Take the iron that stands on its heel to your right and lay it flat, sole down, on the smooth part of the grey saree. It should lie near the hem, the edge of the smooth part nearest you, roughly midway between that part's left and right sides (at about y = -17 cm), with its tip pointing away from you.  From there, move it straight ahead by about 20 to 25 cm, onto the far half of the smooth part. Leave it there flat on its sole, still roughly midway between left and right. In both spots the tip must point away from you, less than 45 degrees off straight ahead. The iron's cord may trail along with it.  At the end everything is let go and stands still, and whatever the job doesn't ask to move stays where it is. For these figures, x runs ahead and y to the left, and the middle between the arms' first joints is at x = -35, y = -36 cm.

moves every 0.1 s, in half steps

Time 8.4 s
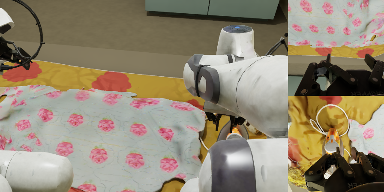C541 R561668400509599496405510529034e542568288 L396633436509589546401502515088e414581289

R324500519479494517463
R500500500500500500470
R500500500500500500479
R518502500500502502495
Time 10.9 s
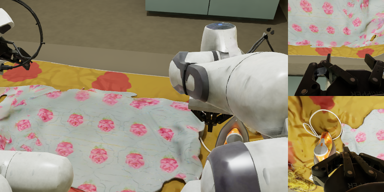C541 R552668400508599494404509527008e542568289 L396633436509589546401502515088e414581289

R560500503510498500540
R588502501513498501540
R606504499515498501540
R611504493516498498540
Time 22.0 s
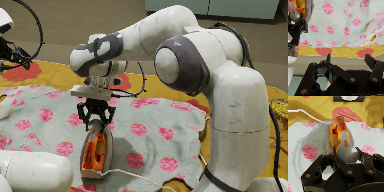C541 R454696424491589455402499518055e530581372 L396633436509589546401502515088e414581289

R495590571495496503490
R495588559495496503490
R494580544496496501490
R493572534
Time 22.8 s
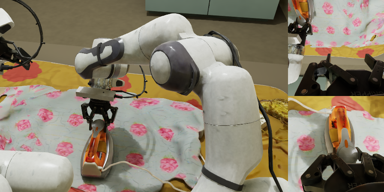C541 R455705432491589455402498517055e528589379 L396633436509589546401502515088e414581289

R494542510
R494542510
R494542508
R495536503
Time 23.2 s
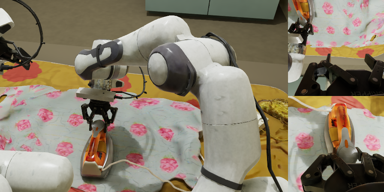C541 R454708434491589455401498516055e527591381 L396633436509589546401502515088e414581289

R498526498
R499512494
R501500496
R503490495
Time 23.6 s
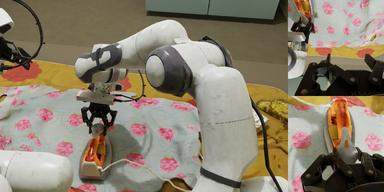C541 R454712434491588453401498516055e526594383 L396633436509589546401502515088e414581289

R503488495
R505488497
R505488497
R505488497
R505490497
R505490497
R500484518
R495478540
R499474570506500499490
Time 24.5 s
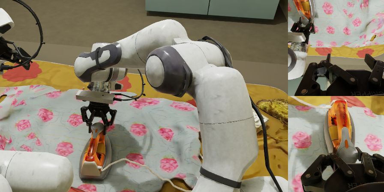C541 R453710435492588454401498515055e526594383 L396633436509589546401502515088e414581289

R505476595514502499490
R511484614520502498490
R515492620526502496490
R516502624530502495490
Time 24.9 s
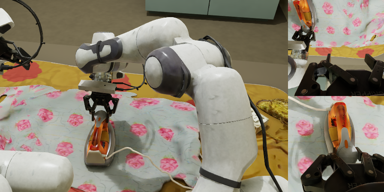C541 R456705448493593463401499515055e525595383 L396633436509589546401502515088e414581289

R513508628534502494490
R511514631538502496490
R512518635540502495490
R514520636542504495490
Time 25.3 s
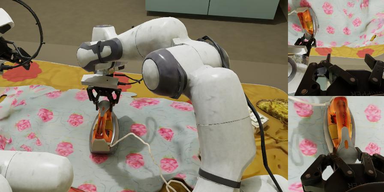C541 R459704463496598479401499514055e524596383 L396633436509589546401502515088e414581289

R517522638540504495490
R519520637538504494490
R519520637534504494490
R515520630526506496490
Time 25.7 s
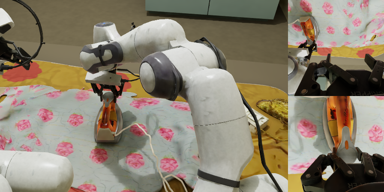C541 R461705476498600493401499513055e523598384 L396633436509589546401502515088e414581289

R513520622520506498490
R509522605514506499490
R508524588510504500490
R505528567508502498490
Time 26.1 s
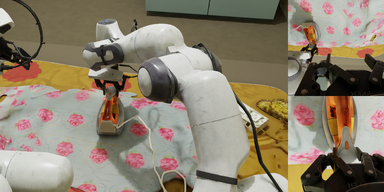C541 R463705487498600499401498515055e522604388 L396633436509589546401502515088e414581289

R503532551
R501532541
R502534534
R503530532
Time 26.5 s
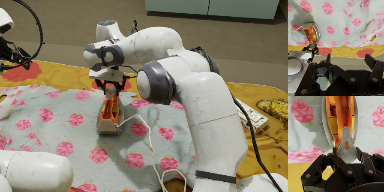C541 R463707490498600499401499515055e521607389 L396633436509589546401502515088e414581289

R503526530
R502524528
R502524526
R502522526
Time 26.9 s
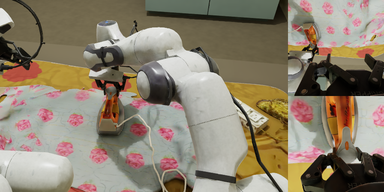C541 R463708490499600499401499515055e521608389 L396633436509589546401502515088e414581289

R502522526
R502522526
R503516522
R502508516
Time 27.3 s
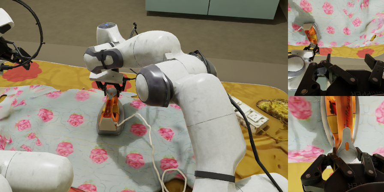C541 R463711492499600501401499515055e520611391 L396633436509589546401502515088e414581289

R500500510
R501492506
R500490502
R499492496
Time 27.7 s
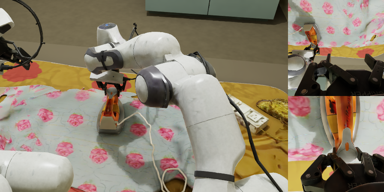C541 R463711494499600502401499515055e520612391 L396633436509589546401502515088e414581289

R501494494
R501494494
R501494494
R494498501498500500526
R488500511498500500526
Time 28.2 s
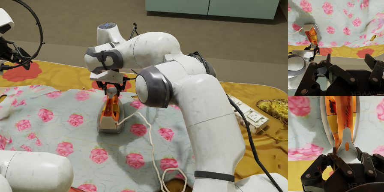C541 R463711494499600503401499515058e520612391 L396633436509589546401502515088e414581289

R488486511498500500526
R491478506496500501519
R496466493494500499507
R502456483494500499500
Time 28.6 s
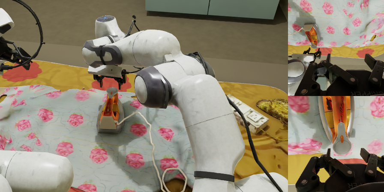C541 R462705497499600504401498515080e520612391 L396633436509589546401502515088e414581289

R506438470494500499500
R509424457492500500500
R510428446492500500500
R511440438490500500500
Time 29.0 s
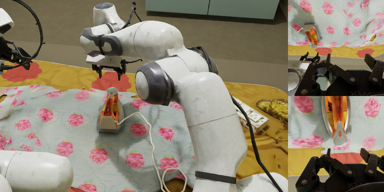C541 R462690497499600506401498515080e520606388 L396633436509589546401502515088e414581289

R510464436490500500500
R509484439488500501500
R507506447488500501500
R504518454488502503500
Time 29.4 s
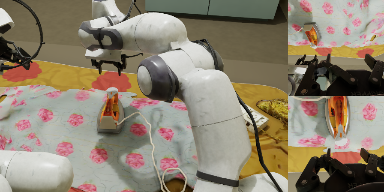C541 R463683494500600507401499514080e522600385 L396633436509589546401502515088e414581289

R503524460488502503500
R502526465488502503500
R501524467489502505500
R499522469489502505500
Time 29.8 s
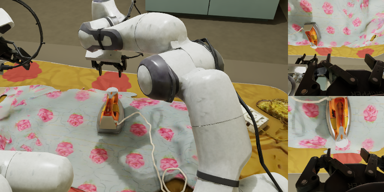C541 R463685492500600505401500514080e522599385 L396633436509589546401502515088e414581289

R500518471491502504500
R500510480493502504500
R499502488
R499498496
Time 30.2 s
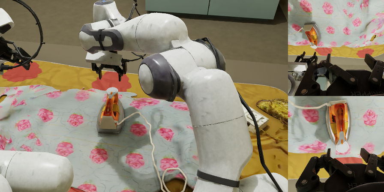C541 R463687489499600501401499515080e522598385 L396633436509589546401502515088e414581289

hold
hold
hold
hold
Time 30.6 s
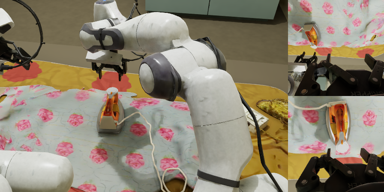C541 R463686489499600501401499515080e523598384 L396633436509589546401502515088e414581289

hold
hold
hold
hold
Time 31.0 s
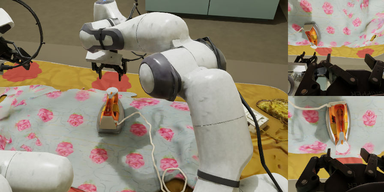C541 R463686489499600501401499515080e523598384 L396633436509589546401502515088e414581289

hold
hold
hold
hold
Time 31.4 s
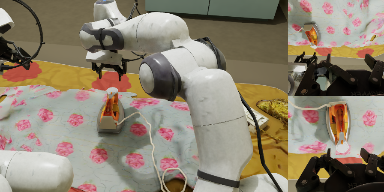C541 R463686489499600501401499515080e523598384 L396633436509589546401502515088e414581289

hold
hold
hold
hold
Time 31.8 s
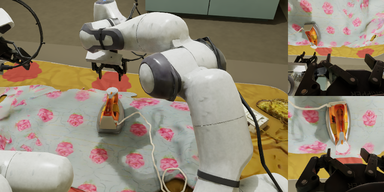C541 R463686489499600501401499515080e523598384 L396633436509589546401502515088e414581289

done
